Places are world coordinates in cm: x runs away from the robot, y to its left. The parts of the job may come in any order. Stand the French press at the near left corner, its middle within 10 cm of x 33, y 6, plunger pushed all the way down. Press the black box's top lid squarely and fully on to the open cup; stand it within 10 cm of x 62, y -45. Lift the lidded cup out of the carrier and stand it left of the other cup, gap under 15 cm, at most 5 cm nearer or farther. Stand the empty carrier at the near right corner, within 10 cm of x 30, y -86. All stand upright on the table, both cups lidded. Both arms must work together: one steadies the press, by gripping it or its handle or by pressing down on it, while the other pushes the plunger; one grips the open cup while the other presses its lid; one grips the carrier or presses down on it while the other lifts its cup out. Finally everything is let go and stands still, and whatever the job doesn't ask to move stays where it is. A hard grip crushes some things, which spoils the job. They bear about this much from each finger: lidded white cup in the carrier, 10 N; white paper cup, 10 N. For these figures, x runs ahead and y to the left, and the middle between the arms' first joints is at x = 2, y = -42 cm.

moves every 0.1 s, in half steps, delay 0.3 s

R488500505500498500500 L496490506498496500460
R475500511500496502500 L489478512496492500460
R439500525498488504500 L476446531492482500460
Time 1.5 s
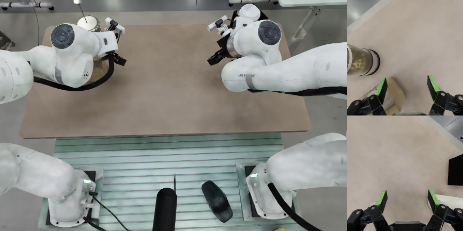C566 R550693402479584550576482562081e602586281 L444696401517586549585512449083e399587276

R416500536498484506500 L468424543488474499460
R390498547498480510500 L457402554486468501460
R382498548500476510500 L455394556484464501460
R372496546499474512500 L453390556484460499461
R372498546499474514500 L455392558484460497470
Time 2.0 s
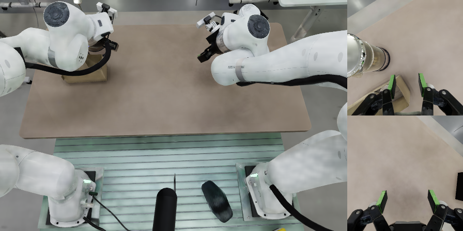C566 R533693409471584546569485571081e597587291 L437681410510589544594507466040e400588276

R372498546501474518500 L451400562484458497480
R372498544503472520500 L447406566482456497490
R370500540505470524500 L447426566484460497500
R370500540505470528500 L449444566486464495500
R370502540504470532500 L462472546492474498500
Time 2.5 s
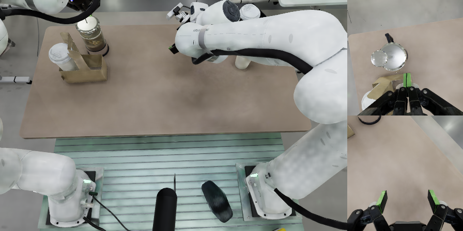C566 R496693420447577536549493587081e582595311 L422652426497595531600501508000e402588287

R368504538506470534500 L474484533494486500500
R366506534508470538500 L493494512498494500500
R366506530508472540500 L498496504
R375508526506474542500
R381506522506478540500
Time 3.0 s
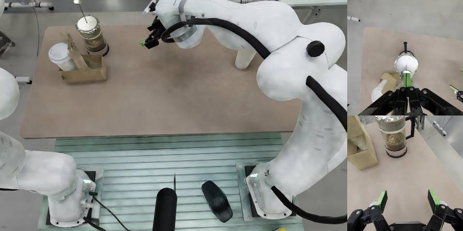C566 R465695427422558522526499597081e572608328 L415646436494597525597500524000e402590299

R409504518504484532500
R429502513503490524500
R462494504503494514500
R482494505502498506500
R496496502
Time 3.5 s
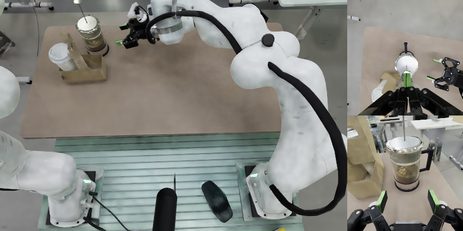C566 R439697431405531507508501600081e566627343 L415646436494597525597500524000e402590300

R498496500
hold
hold
hold
hold
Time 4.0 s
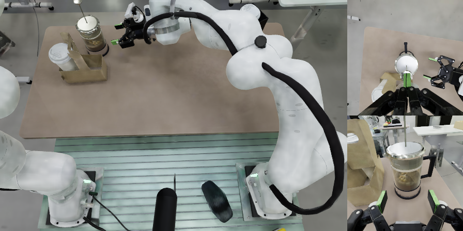C566 R436697431404528507507500600081e563632345 L415646436494597525597500524000e402590300

R490502502
R478504503
R454510504
R440514505
R438516507
R445514509
R460510508
R468508506
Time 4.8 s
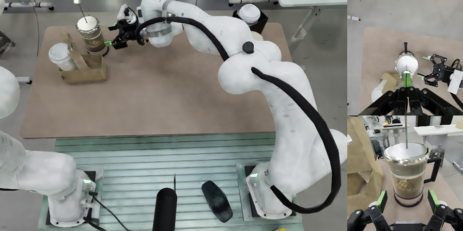C566 R426700431404528506507500600081e558640345 L415646436494597525597500524000e402590300

R480504505 L498502500
R486502503 L498504500
R494500502500500500490 L498510500
R496500500500500500490 L498512500
R498500500500500500490 L496514500
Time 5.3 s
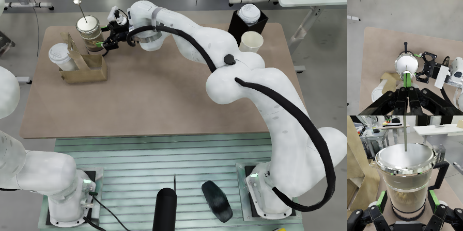C566 R418701433404528507507500600081e552649344 L415647436494597525597500524000e402590300

L496512500
L496514500
L498516502
L498522502
L498526502
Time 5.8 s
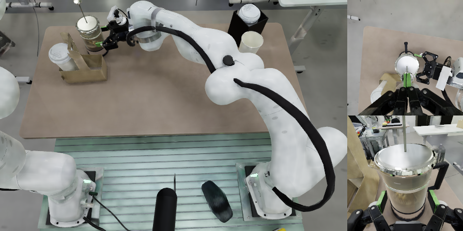C566 R418701433404528507507500600081e552650344 L414650435494597525597500524000e402590300

L500532500
L500534500
L498536500
L498536502
L498538502
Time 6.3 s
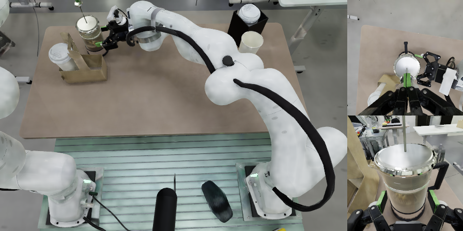C566 R418701433404528507507500600081e552650344 L414657435494597525597500524000e402590300

L500538502
L500538502
L500536502
L498534502
L498530502
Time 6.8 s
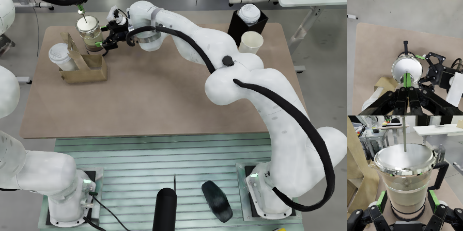C566 R418701433404528507507500600081e551651344 L414667435494597525597500524000e402590300

L498518502
L500514502
L500514502
L500518502
L500518502
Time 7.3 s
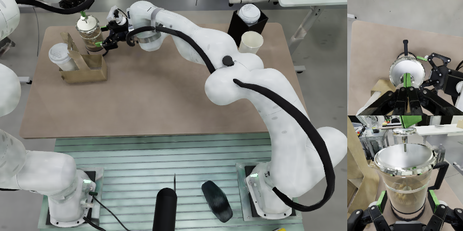C566 R418701433404528507507500600081e551651344 L414672435494597525597500524000e402591301

L498514502
L498510502
L498510502
L500512500
L500512500
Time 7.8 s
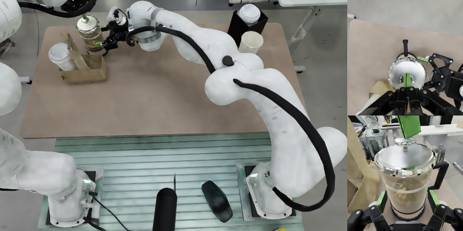C566 R418701433404528507507500600081e551651344 L414675436494597525597500524000e402591302

L498512500
L498512500
L500512500
L500510500
L498510500
L500512500
L500512500
L498512500
L498512500
R500500500500500500514 L500506500
L500500500
L498486500
R502500500 L500472500
R518494499 L500468500
R532490500 L500476498
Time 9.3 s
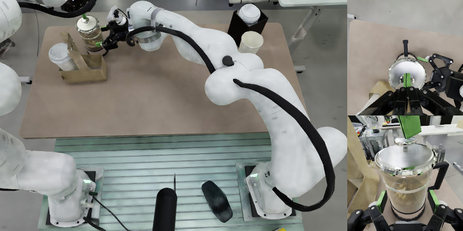C566 R418701433404528506507500600082e552649344 L414675436494597525597500524000e402591302

R558468499 L500492500
R570450497
R568436493
R559432491
R536456494
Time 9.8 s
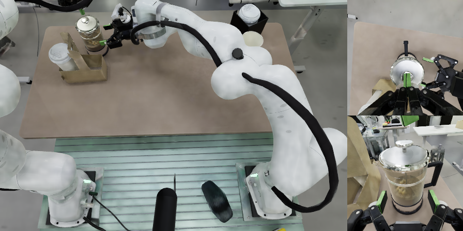C566 R427696433404528507507500600082e557640344 L414670436493597525597501524000e402591301

R524476495
R510496498
R506498500
hold
hold
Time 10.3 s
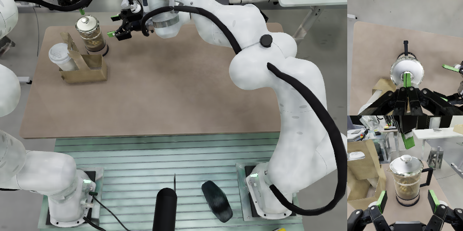C566 R435685431404528506507500600082e565627343 L414670436494597525597500524000e402591301

hold
hold
hold
hold
hold
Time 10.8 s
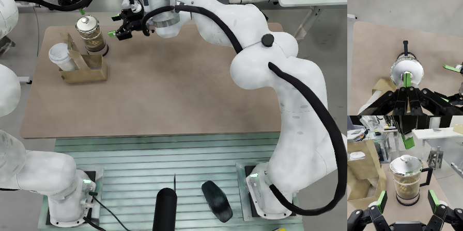C566 R436685431404528506507501600082e566626343 L414670436494597525597500524000e402591301

R508494504e504496500
R533478518502500496500e518484499
R570456535502498492500e538466496
R610436547501498488500e557448491
R644430551501498482500e571438483
R672434544499502474500e578430470
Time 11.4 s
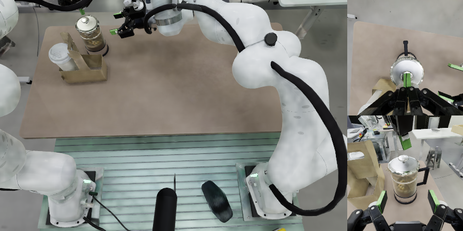C566 R446678437405531508507498600082e572620341 L414670436494597525597500524000e402591301

R699438536496506468500e582426456
R723446523492510462500e579424442
R744460510488514455500e573430429
R755472492484520451500e564436419
R760482474482528451500e550442410
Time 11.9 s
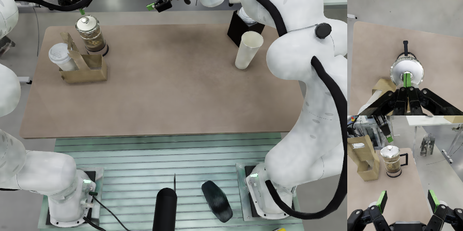C566 R497661448418555512513498599082e590604330 L414670436494597525597500524000e402591301

R758488456480532451500e537450404
R749492440480536451500e521460405
R728494431480538455500e508470412
R696496427482536461500e500478424
R659498434483532469500e495486440
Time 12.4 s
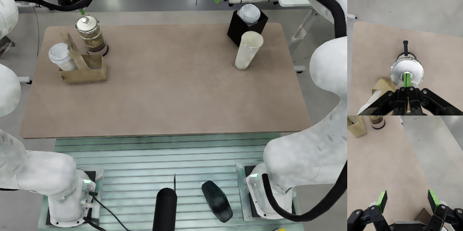C566 R559657441450585518537502593082e601591311 L414670436494597525597500524000e402591301

R617498448489526475500e492492458
R566498469495514486500e493496476
R521500487498506494500e496498492
hold
hold
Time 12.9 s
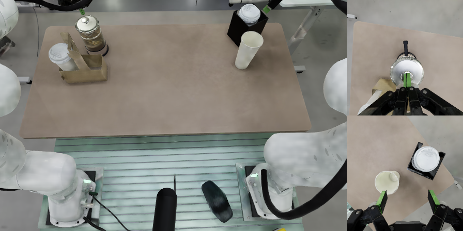C566 R597655426477596517559500581082e601587296 L414670436494597525597500524000e402591301

R504498504
R504498504
hold
hold
hold
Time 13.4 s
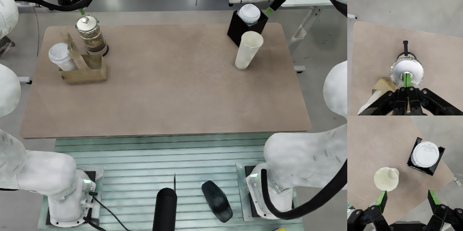C566 R597655426478596517560500580082e600587295 L414670436494597525597500524000e402591301

hold
hold
hold
R502506508498494498500 L498504510496500500534
R501512516496490496500 L495510520490500498534
R502522538496480492500 L492526546480502497531
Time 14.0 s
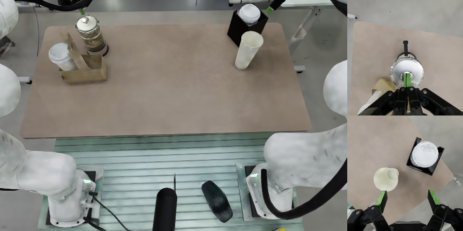C566 R597655426478596517560500580082e601587297 L414670436494597525597500524000e402592304

R504528550497472488500 L487538561474504495522
R505532558495468486500 L487546567470504493513
R507534560493466484500 L489546560470502493500
R507532560493466484500 L494532538476502495500
R505532560495468486500 L499524522484502495500
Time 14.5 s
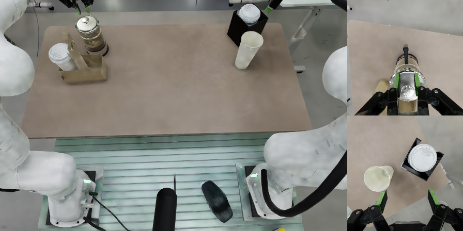C566 R598663437485599509540498592082e605592311 L411680447498600504598501522035e402600321

R503532554495470486500 L498508506494500498500
R504534548495470486500 L496500502
R500536534494476490500
R501538520496484494500
R504530506498490496500
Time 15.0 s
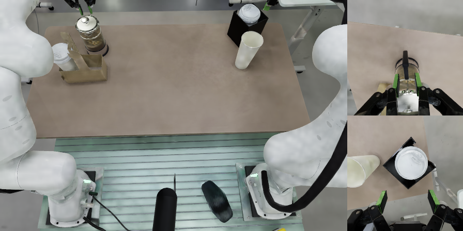C566 R600672450497600501514499599082e608599328 L411684452501600494598500521035e402611335

R498524502500492496500
R498512500
R498506500
hold
hold
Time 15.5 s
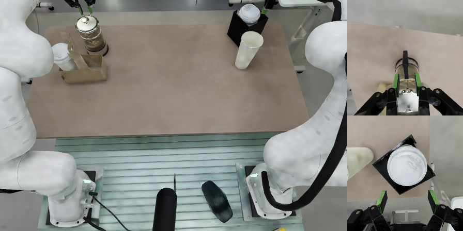C566 R600679452501600499505501600082e609604334 L411684452501600495598501521035e402611336

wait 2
R500502500 L500506498496500498500
R498506500 L500514496492500498500
R498514502 L502528496486500495500
R498518504 L504538496482500495500
R500522504 L504542494480500495500
R500524504 L502540494480500495500
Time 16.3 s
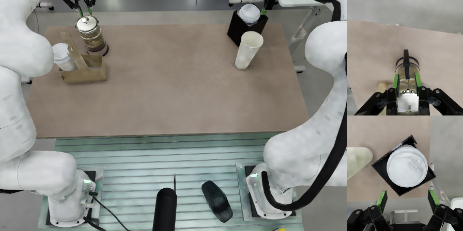C566 R600680452501600499504501600082e609604334 L411687450502599490598501521035e402613338

R500524502 L504530494484500495500
R500522502 L504524494490500496500
R500516500 L504516490
R498512502 L505514486
R494506502 L504510490
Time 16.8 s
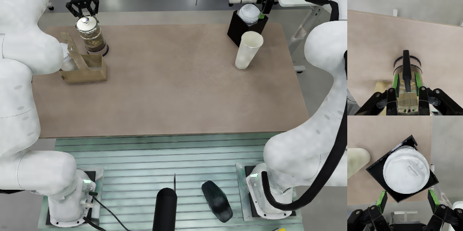C566 R600686453500600499504501600082e609605335 L411698448505597475598500522035e401622345

R490502502 L504508492
R488500501 L502504498500500500466
R488500501 L502502498500500500466
R492500502 L502500500500500500469
R496500502 L502500500500500500479
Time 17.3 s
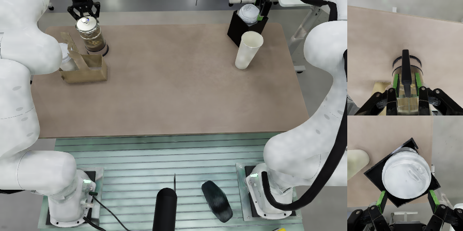C566 R598688453500600499504501600082e608605335 L412700446505597475598500522027e401621345

R498500502500500500495 L502500498498500500489
R500500502500500500495 L502500498498500500490
L502498498498500500490
L502496496498500500490
R498500500 L502488494
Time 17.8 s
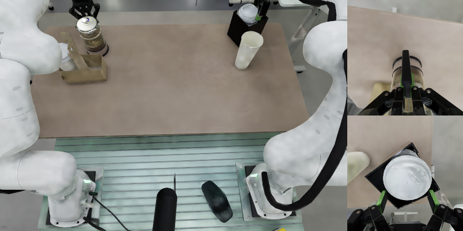C566 R597687453500600499504501600079e608605335 L412700446505597475598500522011e401621345

R498498500 L502480492
R500488500 L504472492
R500480500 L504466492
R500466500 L504472492
R498458498 L502480494
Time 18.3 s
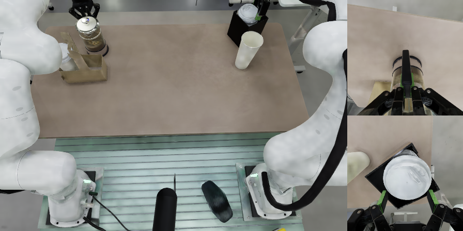C566 R597687453500600499504501600079e608605335 L412699446505597474598501522011e401621344

R498458498 L502486496
R498466498 L502488496
R498484498 L502488496
R498494498 L502488496
L502488498
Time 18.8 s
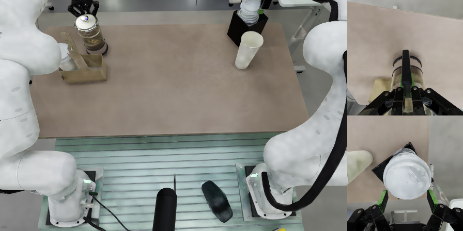C566 R597678453501600499504501600079e608604335 L412696445505597474598501522011e401620344

L502488498
L502490498
L502494498
L502494498
L502494498
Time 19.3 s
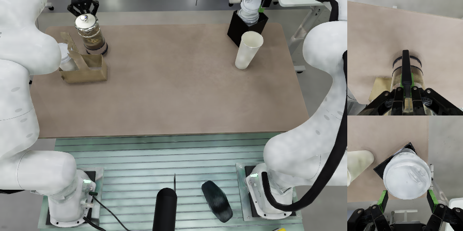C566 R597677453501600499504501600079e607604335 L412695445505596474598501522011e401620344

L502494498
L500496500
L500496500
L500496500
L502496500
L502496500
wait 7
R499498486500504500500
R497494470500508500500
R495490436502514500500
R492488414502518500500
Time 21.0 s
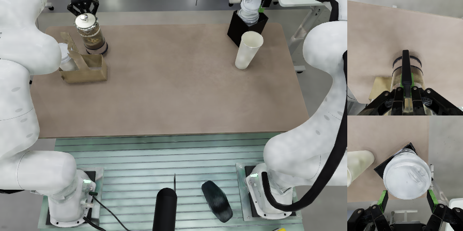C566 R596677451500600499506501600078e607601329 L412695445505596474598501522011e401620344

R491494393500522500500
R487500391500524500500
R489508391500524500500
R491512391502524500500
R492508410502518500500
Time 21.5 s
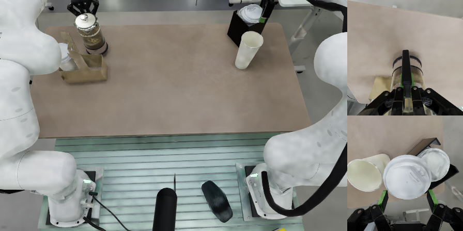C566 R594674430500600499522501597078e603592313 L412695445505596474598501522011e401620344

R493506428502512498500
R494504462
R495504482
R498502498
hold
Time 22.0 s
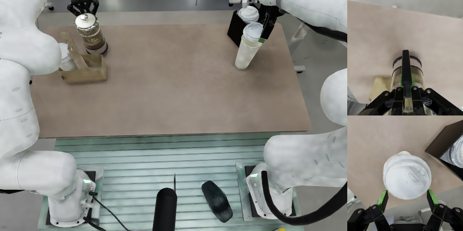C566 R593676408501600500536500593078e598587292 L412695445505596474598501522011e401620344

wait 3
R500502500 L490500498
R500504500 L480500497500498500490
R500510500 L452500492500494498490
R500514500 L432500489502492498490
R500516502 L407500483502488500490
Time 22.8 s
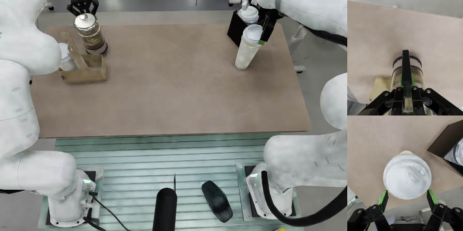C566 R592677408501600500536500593078e597587291 L409695444505596474597501523011e399618343

R500514502 L399500479500488500490
R500510502 L395500475500488498490
R500510500 L393502473500486500490
R500512502 L398502461502484500490
R502514502 L406500451502484500490
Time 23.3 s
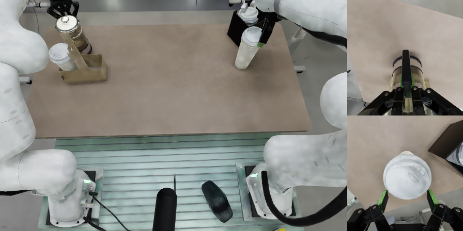C566 R592679408500600500536500593078e597587291 L387695440509596474595500532011e394614339

R502512502 L419500434502482500490
R500510502 L426500420500482500490
R500508502 L448502405500482500490
R500506502 L463504396502482500490
R502504500500500500504 L483502389502480500490
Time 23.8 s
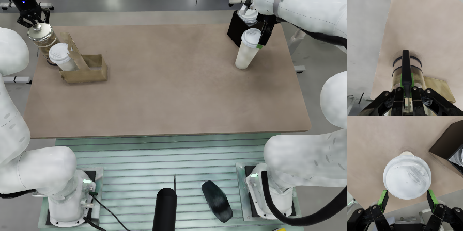C566 R593682408500600500536500593078e598587292 L362695426512596476588500548011e388606328

L496502386502478500490
L509502386500478500490
R502502500 L517504387502478502490
R510500496500500502500 L529502389502478502490
R518500493500500504500 L533502391502476502490
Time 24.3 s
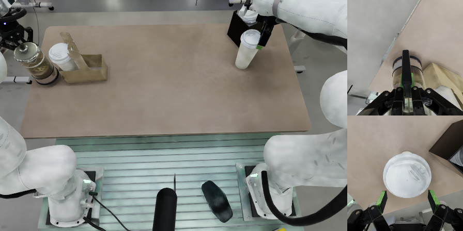C566 R593682408500600500536500593082e598587292 L357695398517596479577500564011e390593305

R531500487505500514500 L541502392500476502490
R537502484509500522500 L543502396500476502490
R535508486514500533500 L545502406502476502490
R523512489514498539500 L544500414502478502490
R510518496516498545500 L535504436502484502490
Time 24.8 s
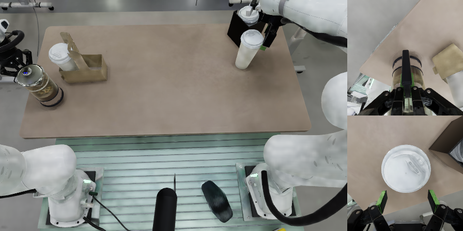C566 R599683406488599504536500593082e599586289 L368695367522596484559500581011e397588276

R504518498518500545500 L528506451500488502490
R500520500520500545500 L513510477500492502490
R496522500518498545500 L507512488
R498522504518498547500 L502516498
R498522506518500547500 L500518500
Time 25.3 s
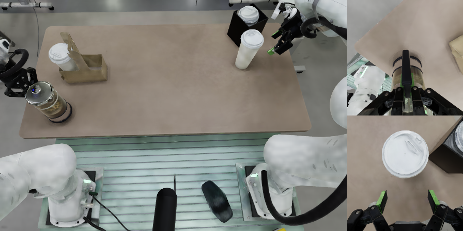C566 R602686404455587517536500593082e602586287 L375696354523596487549500587011e402590258

R494526504518500545500 L500514502
R492526504518498545500 L500510502
R492528506518498547500 L500504502500500500524
R494530508518500547500 L500502502500500500524
R494528506518500543500 L498500502500500500524
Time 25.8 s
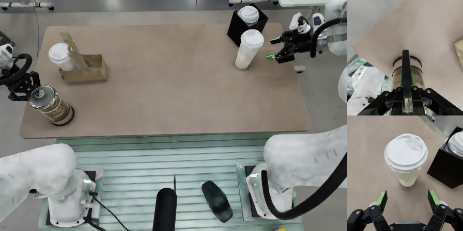C566 R601692405423557529536501593082e609588297 L375700353523597487548500587011e403590258

R492524506516500539500 L498504498500500502514
R496514506511500529500 L494498500500500502505
R498510506507500518500 L492488502
R498500504504498506500 L484468505500502504500
L480454507502502506500
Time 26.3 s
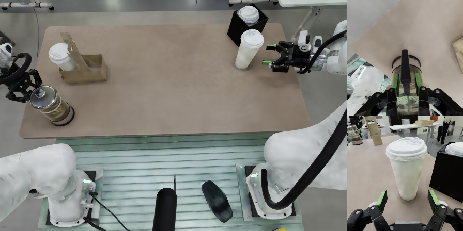C566 R599700405409521535536501593082e618593314 L375699354523596488548499588035e403590257

L478434507505506512500
L480426505509510518500
L482424505509510520500
L482430505509510520500
L484454503505508516500
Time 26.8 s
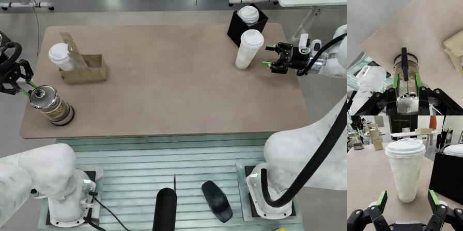C566 R599699406408518535536500593082e620595318 L371683356516598492552498585035e404592253

L490472502504504510500
L494496500
L494504502
L496508500
L496508500
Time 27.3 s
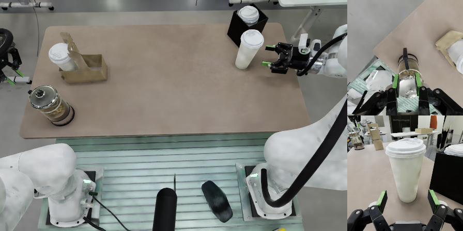C566 R599699406408518535535500594082e620595318 L369670357506600497557499582035e407594247

L496506502
L498504502
hold
hold
hold
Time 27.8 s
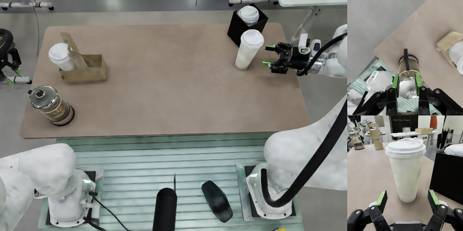C566 R599700406408518535535500594082e620596318 L368671357505600497557500582035e407594247

hold
R496500502
R494500504
R484500507
R479500511
R469502513
R467500512
R463500514
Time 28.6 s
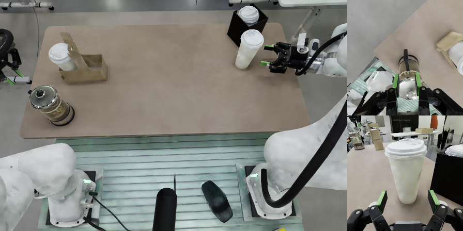C566 R596700407408518534535500594082e619595318 L368671357505600497557500582035e407594247

R461498516
R459498516
R459498514
R469498511
R478500509
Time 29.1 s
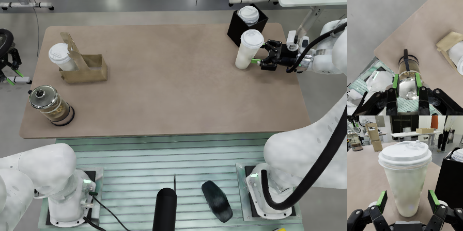C566 R585700411408518534534500594082e616595319 L368671357505600497557500582035e407594247

R490498506500502502495
R496500502500502502495
hold
R502498500
R502492500
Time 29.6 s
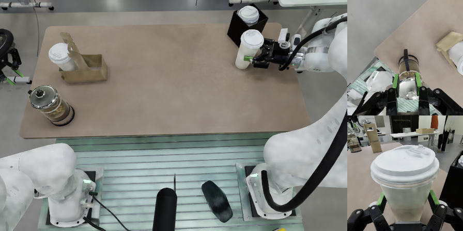C566 R581700413408518534535501594076e615595319 L368671357505600497557500582035e407594247

R502488500
R502480500
R500474498
R500468496
R500464496
R502468498
